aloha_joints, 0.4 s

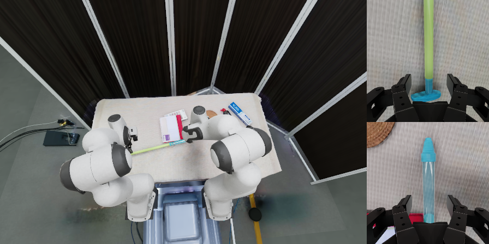R joints 8 1 11 -153 0 154 51, 393 -111 91, 0 0 -100, -97 -24 0, 55. L joints 10 -11 7 -165 3 144 45, 293 336 92, -16 -4 -99, -96 -24 17, 55. Camera -134 -10 1260, 47 -1 -88, -1 -100 1
[0.173, -0.196, 0.117, -2.885, 0.050, 2.518, 0.787, 0.65, 0.141, 0.016, 0.195, -2.678, -0.006, 2.690, 0.887, 0.65]

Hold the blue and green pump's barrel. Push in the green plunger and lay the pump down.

[0.169, -0.006, 0.123, -2.908, 0.019, 2.732, 0.810, 0.60, 0.156, 0.197, 0.166, -2.658, -0.111, 2.849, 0.962, 0.60]
